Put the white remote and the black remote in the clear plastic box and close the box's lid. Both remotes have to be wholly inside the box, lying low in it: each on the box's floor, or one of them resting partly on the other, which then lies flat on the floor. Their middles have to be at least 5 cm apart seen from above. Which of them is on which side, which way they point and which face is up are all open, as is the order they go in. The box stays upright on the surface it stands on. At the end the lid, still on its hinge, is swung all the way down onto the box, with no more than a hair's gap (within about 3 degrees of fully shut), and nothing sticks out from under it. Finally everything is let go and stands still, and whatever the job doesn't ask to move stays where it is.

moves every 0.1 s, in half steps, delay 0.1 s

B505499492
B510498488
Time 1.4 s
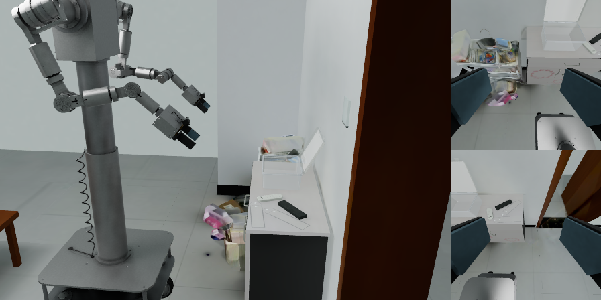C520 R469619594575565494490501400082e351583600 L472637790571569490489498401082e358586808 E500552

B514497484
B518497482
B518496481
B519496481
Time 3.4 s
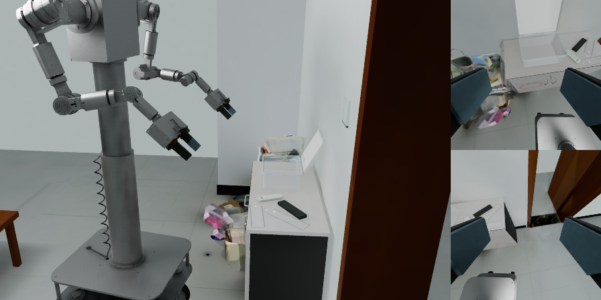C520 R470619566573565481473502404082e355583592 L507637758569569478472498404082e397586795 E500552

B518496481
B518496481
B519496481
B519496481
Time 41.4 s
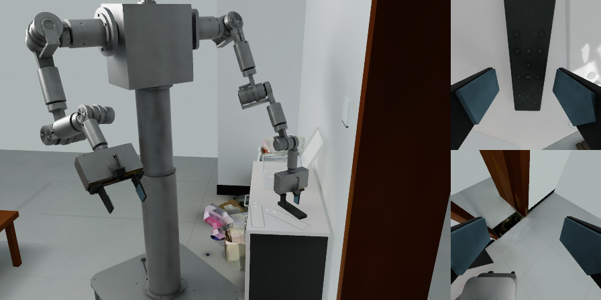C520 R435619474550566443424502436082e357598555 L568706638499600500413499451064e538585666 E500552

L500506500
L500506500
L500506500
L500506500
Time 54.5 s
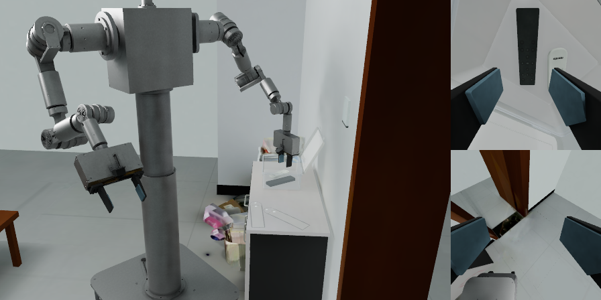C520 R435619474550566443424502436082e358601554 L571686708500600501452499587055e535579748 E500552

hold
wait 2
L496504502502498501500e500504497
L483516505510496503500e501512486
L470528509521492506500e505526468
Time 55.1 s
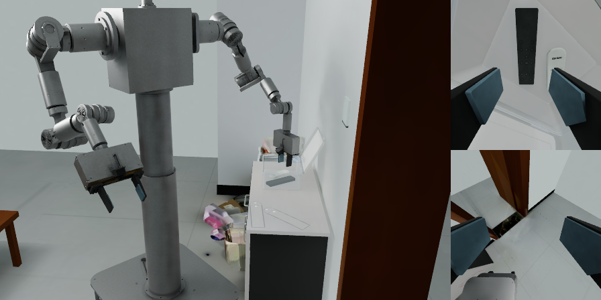C520 R435619474550566443424502436082e358601554 L570687709499600503450497587055e536580747 E500552

L462534505528490507500e508536449
L464530499534490502500e512542435
L477520487541492494500e515544419
L497506475544496484500e517542403
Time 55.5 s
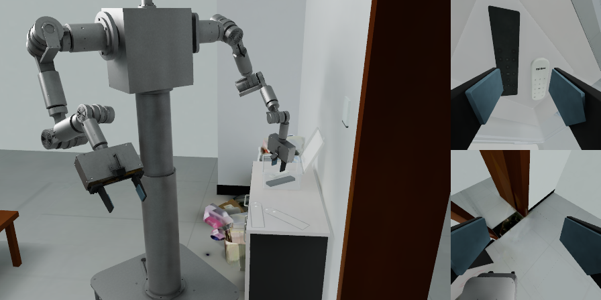C520 R435619474550566443424502435082e358601554 L562693712495596527444475579055e537587736 E500552

L524486458543500473500e519534394
L549462440537502461500e520526390
L572440422531506450500e520516390
L582424409524508442500e518506393
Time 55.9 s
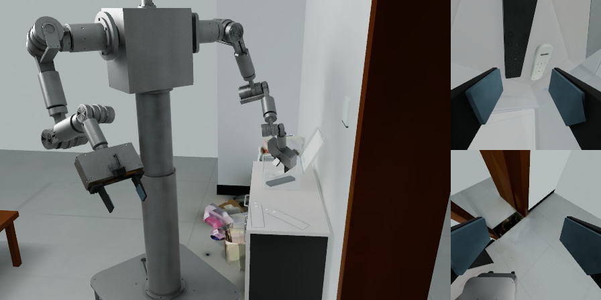C520 R435619474550566443424502435082e358601554 L569688703516582555436466569055e541593714 E500552

L581414404515508440500e516498402
L573414407507510447500e512494419
L555428426503508458500e510492441
L530454454502504476500e506494464
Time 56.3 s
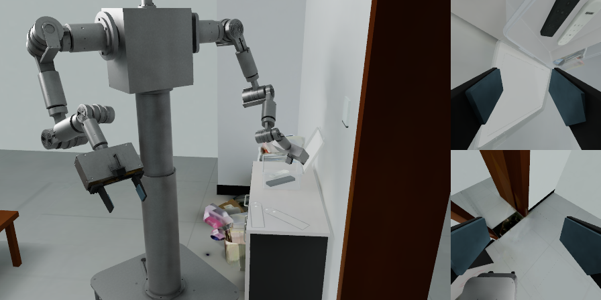C520 R435619474550566443424502435082e358601554 L585671685550561561430487570055e544593696 E500552

L511482480499502492500e501498486
L503498497
hold
hold
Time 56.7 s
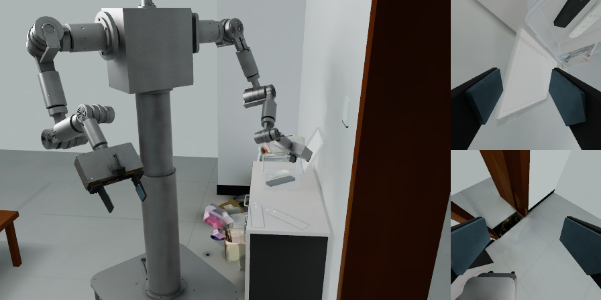C520 R435619474550566443424502436082e358601554 L588667681555558561430492571055e545593692 E500552

hold
hold
L507508504500500500524
L515516510500500500524
L518518512502500501511
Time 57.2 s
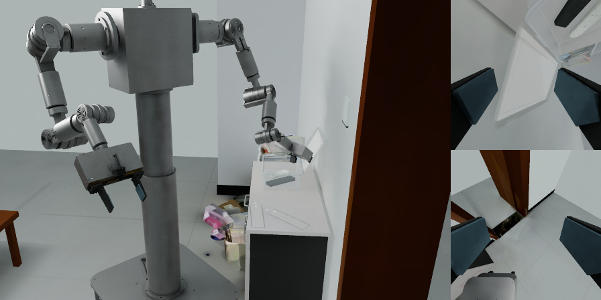C520 R435619474550566443424502436082e358601554 L589668682555558561430492571073e544593692 E500552

L518518512e480512502
L518516512e478514505
L513520513
L514518511
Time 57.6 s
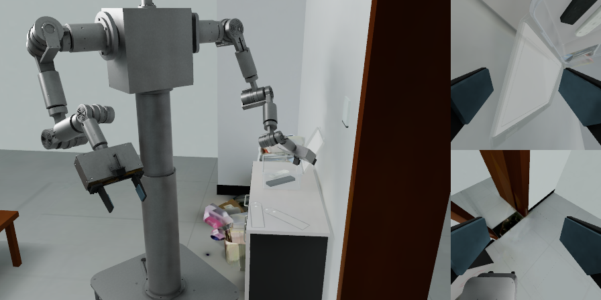C520 R435619474550566443424502436082e358601554 L593671685554557561430492571078e542594692 E500552

L514516514
L516516515
L516516518
L517514517
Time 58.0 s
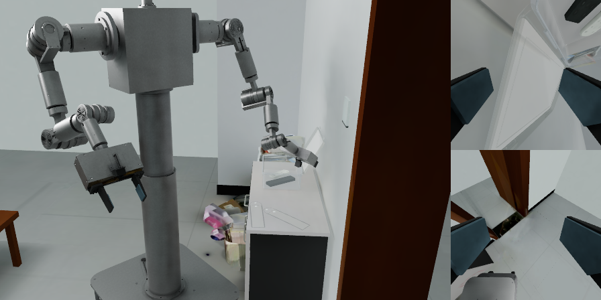C520 R435619474550566443424502436082e358601554 L596675688554558561430491571078e542594692 E500552

L515514517e493504502
L515516517e492506501
L511516514
L503496505498494493493
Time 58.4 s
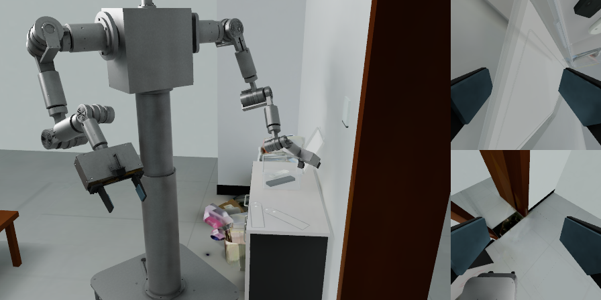C520 R435619474550566443424502436082e358601554 L599678691555557561430492571078e541595692 E500552

L493480496497488485493
L494486495498492490500
L492486494496492492491
L488480496494486488491
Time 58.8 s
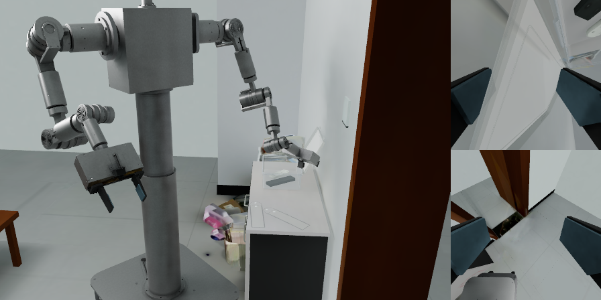C520 R435619474550566443424502436082e358601554 L598676691555555563425498566071e541595690 E500552

L491488495496490492500
L489488494495492493491
L484480495493490489492
L490488497496492492500
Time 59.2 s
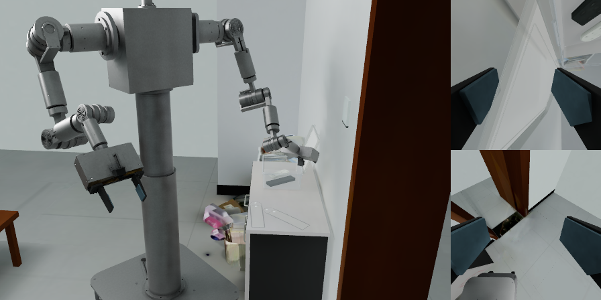C520 R435619474550566443424502436082e358601554 L596672690554553566420506560060e540595690 E500552

L487490497495492493491
L481484495493490489491
L486488499494492492495
L484490497495492493493
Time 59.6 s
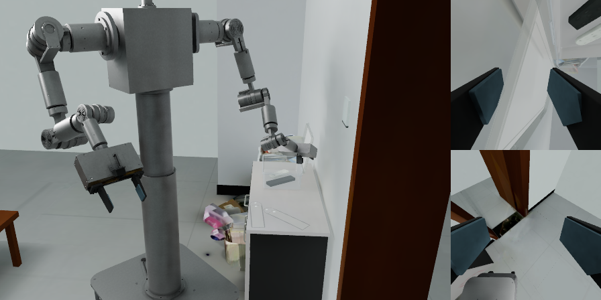C520 R435619474550566443424502436082e358601554 L593669689553552567417514554051e539596691 E500552

L478488498493488489494
L486492499495492493500
L484494500498490493500
L476492501496484489500
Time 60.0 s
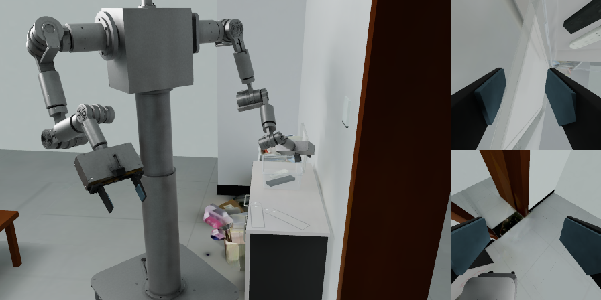C520 R435619474550566443424502436082e358601554 L590667689551551569415521547045e537597691 E500552

L472494500493482487494
L473494501491482485494
L484496500495490493500
L483498499494490492500
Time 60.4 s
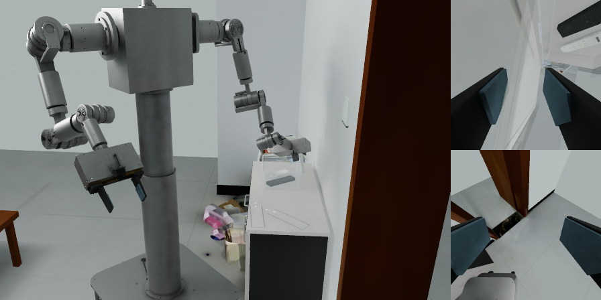C520 R435619474550566443424502436082e358601554 L585665689547550572412532536040e534598690 E500552

L476498501491484485500
L482500500495488491500
L482500500492488491495
L474500500489484486495
